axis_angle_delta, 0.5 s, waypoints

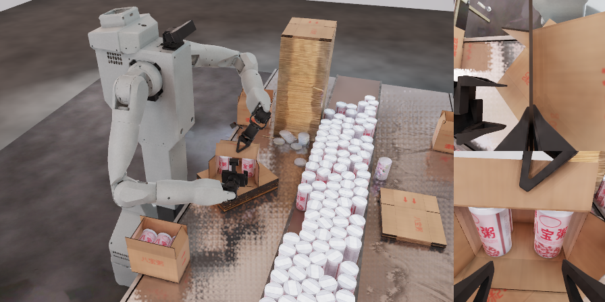R 401 -37 166, -20 95 -22, 98 21 3, 75. L 378 56 229, -43 -45 -78, -15 89 -43, 3. Camera 889 -1514 1353, -28 78 -56, 94 34 0

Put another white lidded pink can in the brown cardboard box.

right position: 11.2 -3.1 -1.8; rotation: -0.02 0.05 -1.00 34.9; gripper: 7.5
left position: 0.0 0.0 0.0; rotation: 0.91 0.35 -0.21 0.4; gripper: 0.0
